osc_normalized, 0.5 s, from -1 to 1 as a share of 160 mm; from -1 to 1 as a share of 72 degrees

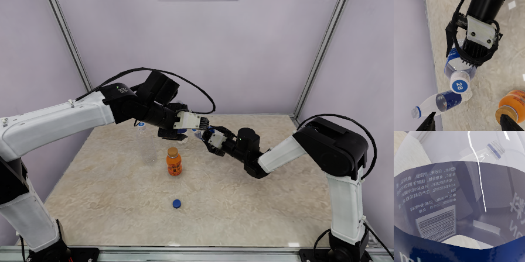R 411 -43 140, 71 70 -7, 53 -47 71, 64. L 305 41 267, 53 -47 -71, -74 15 -65, 59. Camera -173 -1 652, 76 1 -65, 1 -100 -1

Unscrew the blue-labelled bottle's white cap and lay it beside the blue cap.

[0.000, 0.001, 0.000, 0.000, 0.000, 0.000, -0.14, 0.213, -0.133, -0.224, -0.005, 0.000, 0.019, -0.26]
